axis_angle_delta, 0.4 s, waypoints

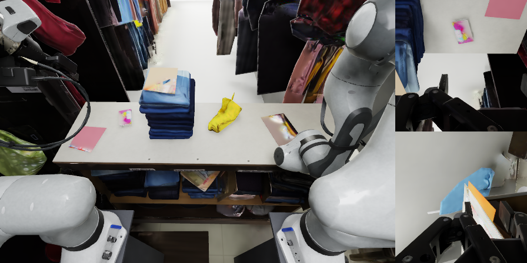R 243 -608 12, 0 -94 -34, 0 34 -94, 38. L 348 416 394, 47 2 -88, -1 100 2, 88. Camera -106 2 705, 63 2 -78, 1 -100 -1

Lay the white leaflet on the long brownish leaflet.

right position: 0.3 -0.9 -0.1; rotation: 0.06 1.00 -0.04 0.4; gripper: 0.0
